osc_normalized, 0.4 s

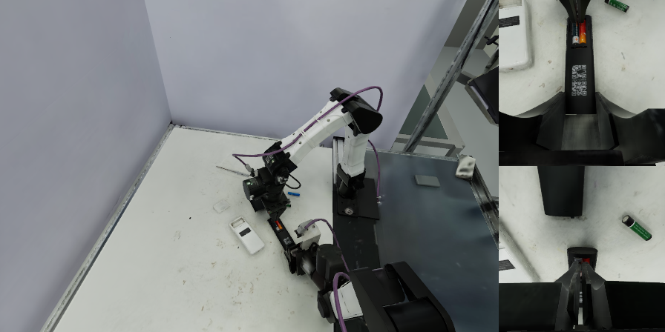R 247 -144 32, 7 -16 -98, -81 -58 3, 0. L 173 -43 19, 53 -76 -38, -82 -58 1, 40. Camera 234 381 826, 12 -67 -73, -98 -19 1

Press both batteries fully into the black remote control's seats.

[-0.005, -0.007, -0.008, -0.006, 0.014, 0.001, 1.00, 0.000, 0.000, 0.000, 0.000, 0.000, 0.007, 0.56]
